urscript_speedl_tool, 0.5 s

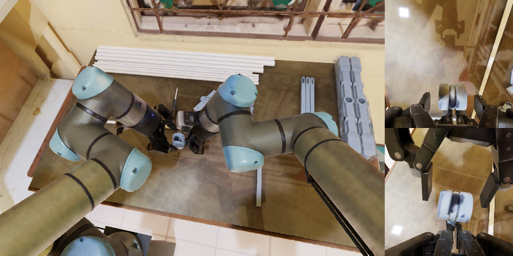R -76 678 289, -45 89 3, -6 -6 100, 7. L -116 641 286, 44 90 -3, 7 -1 100, 65. Camera 811, -8 89 45, 100 9 0

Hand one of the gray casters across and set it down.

speedl(in_tool([0.000, 0.000, 0.000, 0.00, 0.00, 0.00]), a=5) # right
rq_move(255) # right
speedl(in_tool([0.000, 0.000, 0.026, 0.00, 0.00, 0.00]), a=5) # left
rq_move(180) # left
